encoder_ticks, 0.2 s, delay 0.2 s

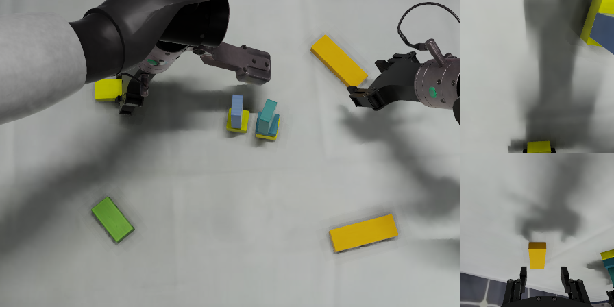R joints 84 57 -113 -101 -95 -33 4, 450 -180 68, 36 34 -87, -68 73 1, 49. L joints -87 7 130 -63 -27 56 -60, 459 171 19, 0 42 -91, -100 -1 0, 29. Camera 149 2 865, 24 2 -97, 0 -100 -2
3003,2699,758,896,967,1677,2093,49,1056,2130,3524,1326,1741,2686,1363,29

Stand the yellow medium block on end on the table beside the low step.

3004,2692,758,916,968,1678,2085,48,1049,2134,3523,1313,1741,2691,1361,0
